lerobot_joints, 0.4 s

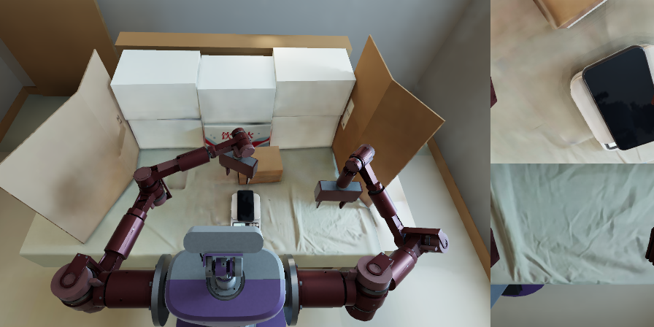R joints 157 -38 -125 -106 85 128 46, 380 -413 146, -2 1 -100, -1 -100 -1, 92. L joints 5 104 -9 -55 -81 96 -41, 526 -27 130, -1 0 -100, -46 -89 0, 92. Camera -154 -27 1245, 56 -3 -83, -1 -100 3
{"right_j1.pos": 156.6, "right_j2.pos": -37.7, "right_j3.pos": -125.1, "right_j4.pos": -105.7, "right_j5.pos": 85.4, "right_j6.pos": 128.1, "right_j7.pos": 45.9, "right_grip.pos": 100, "left_j1.pos": 4.6, "left_j2.pos": 104.4, "left_j3.pos": -8.8, "left_j4.pos": -54.5, "left_j5.pos": -81.0, "left_j6.pos": 95.8, "left_j7.pos": -40.9, "left_grip.pos": 100}

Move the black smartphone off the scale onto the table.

{"right_j1.pos": 156.6, "right_j2.pos": -37.7, "right_j3.pos": -125.1, "right_j4.pos": -105.7, "right_j5.pos": 85.4, "right_j6.pos": 128.1, "right_j7.pos": 45.9, "right_grip.pos": 100, "left_j1.pos": 5.4, "left_j2.pos": 103.2, "left_j3.pos": -11.0, "left_j4.pos": -54.7, "left_j5.pos": -80.2, "left_j6.pos": 94.5, "left_j7.pos": -32.8, "left_grip.pos": 100}
